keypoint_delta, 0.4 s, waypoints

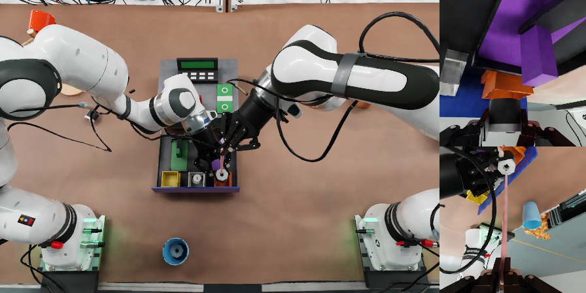R 3 705 258, -58 66 -48, 64 0 -77, 7. L -1 939 254, 42 53 -74, 88 -3 48, 40. Camera 1033, -1 93 36, 100 1 0

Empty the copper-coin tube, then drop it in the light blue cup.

R501509501506500495497500506 L500500500465501481535499519
